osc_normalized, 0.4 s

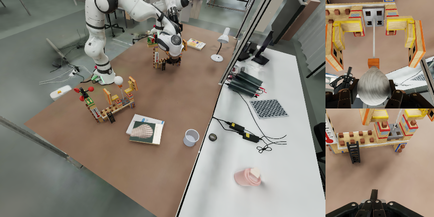R 517 -203 171, -17 51 -84, 80 58 19, 0. L 441 19 306, 56 -45 -70, 66 75 5, 56. Camera 865 -1173 860, -23 55 -80, 89 46 6

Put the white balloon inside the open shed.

[0.000, 0.000, 0.000, 0.000, 0.000, 0.000, 1.00, 0.000, -0.005, -0.018, 0.000, 0.000, 0.000, 0.65]
